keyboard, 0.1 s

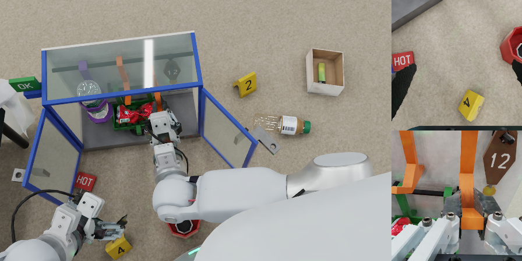R -98 949 442, -18 27 95, 98 -4 19, 14. L -211 970 166, 26 82 51, 89 0 -45, 100. Camera 1172, 0 94 35, 100 0 0

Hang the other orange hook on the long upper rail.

R> a1 r1 w1 x14
